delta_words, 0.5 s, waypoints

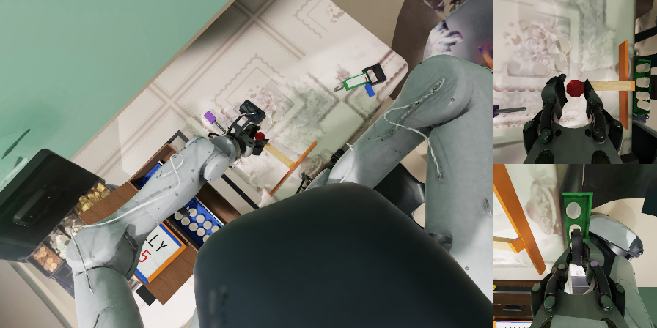R 211 997 74, 10 99 11, 74 0 -67, 18. L 42 1001 238, 57 72 38, 73 -24 -64, 30. Camera 1054, 0 99 16, 100 0 0

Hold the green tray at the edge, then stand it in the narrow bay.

R right 0 close 18 L right 1 down 11 near 1 tipaway 0 close 30
